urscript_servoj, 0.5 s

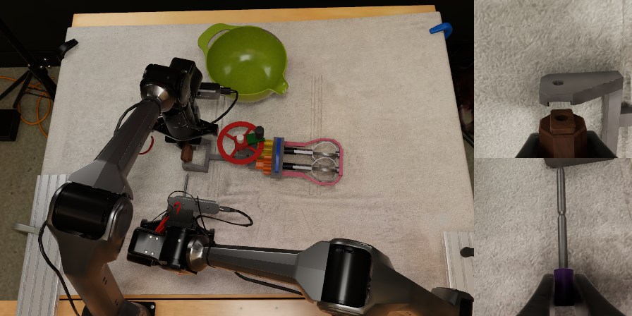R joints 78 129 -99 49 38 83, 215 200 28, 65 8 -75, -11 -97 -20, 11. L joints -14 111 -82 70 1 -10, 366 186 53, -6 0 -100, -10 -99 0, 24. Camera -33 17 968, 37 6 -93, 0 -100 -7
servoj([1.3605, 2.2589, -1.7257, 0.8515, 0.6686, 1.4480]) # right
rq_move(226) # right
servoj([-0.2421, 1.9297, -1.4302, 1.2281, 0.0166, -0.1702]) # left
rq_move(194) # left

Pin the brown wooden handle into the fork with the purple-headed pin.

rq_move(255) # right
servoj([-0.2431, 1.9341, -1.4209, 1.2174, 0.0144, -0.1714]) # left
rq_move(255) # left
